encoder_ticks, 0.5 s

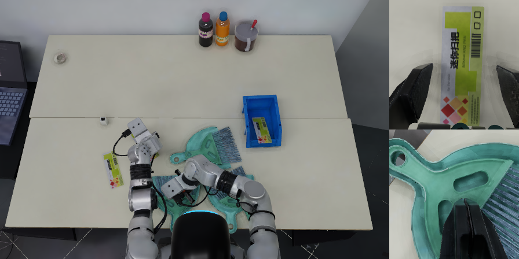R joints -72 -12 69 25 14 19 73, 213 85 25, -41 39 -82, 77 63 -9, 0. L joints -64 15 18 47 -49 57 61, 415 209 24, 40 28 -87, 59 -81 1, 63. Camera -30 0 1117, 41 3 -91, 2 -100 -2
1224,1911,2830,2337,2207,2259,2883,0,1320,2220,2249,2582,1487,2700,2737,63

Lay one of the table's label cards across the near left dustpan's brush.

1226,1907,2834,2323,2204,2278,2873,0,1340,2215,2232,2598,1506,2664,2702,34
